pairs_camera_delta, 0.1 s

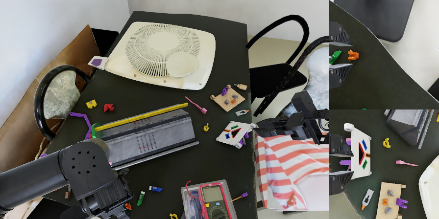R 371 73 730, -48 13 87, 66 -59 46, 29. L -135 321 618, 7 56 83, -44 -73 53, 36. Camera 750, 0 -58 -82

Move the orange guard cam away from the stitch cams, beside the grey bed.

R: position x=+10 y=-1 z=+10 rotation rx=+0.0 ry=+0.6 rz=+0.1 grip=+1 | L: position x=-3 y=-1 z=+1 rotation rx=-0.7 ry=-0.8 rz=+2.3 grip=+1
